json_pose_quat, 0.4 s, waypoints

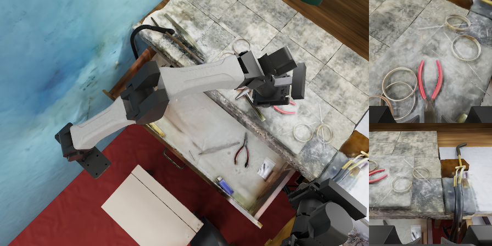R 360 -266 70, 82 1 -57, 1 -100 -1, 31. L 513 -22 27, 33 -54 -77, -85 -53 0, 34. Camera 149 -7 755, 18 17 -97, 68 -74 -1
{"right": {"position": [0.360, -0.266, 0.070], "rotation": [0.006, -0.887, -0.001, -0.462], "gripper": 0.031}, "left": {"position": [0.513, -0.022, 0.027], "rotation": [0.163, 0.823, -0.459, 0.293], "gripper": 0.034}}

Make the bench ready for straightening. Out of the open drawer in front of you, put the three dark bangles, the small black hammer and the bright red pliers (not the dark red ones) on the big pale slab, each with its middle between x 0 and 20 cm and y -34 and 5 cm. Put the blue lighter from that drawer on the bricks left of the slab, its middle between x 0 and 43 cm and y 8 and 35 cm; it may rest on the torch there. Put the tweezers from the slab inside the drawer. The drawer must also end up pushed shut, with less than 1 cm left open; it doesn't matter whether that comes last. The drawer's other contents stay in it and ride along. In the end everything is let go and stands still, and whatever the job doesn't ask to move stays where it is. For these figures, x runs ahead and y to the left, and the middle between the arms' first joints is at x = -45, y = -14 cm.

{"right": {"position": [0.359, -0.266, 0.070], "rotation": [0.007, -0.888, -0.005, -0.459]}, "left": {"position": [0.470, -0.018, 0.104], "rotation": [0.192, 0.783, -0.486, 0.337]}}
